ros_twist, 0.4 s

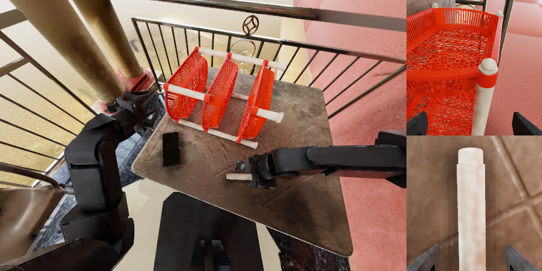R 316 -149 30, 0 27 -96, 100 -4 -1, 54. L 522 195 210, 84 -51 -19, 21 -1 98, 68. Base. Camera 216 24 511, 50 1 -87, 0 -100 -1

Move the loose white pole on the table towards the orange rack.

right_twist: {linear: {x: -0.001, y: -0.062, z: 0.158}, angular: {x: 0.01, y: -0.01, z: 0.00}}
right_gripper: {position: 0.055}
left_twist: {linear: {x: 0.000, y: 0.000, z: 0.000}, angular: {x: 0.00, y: 0.00, z: 0.00}}
left_gripper: {position: 0.068}
cmd_vel: {linear: {x: 0.000, y: 0.000}, angular: {z: 0.000}}
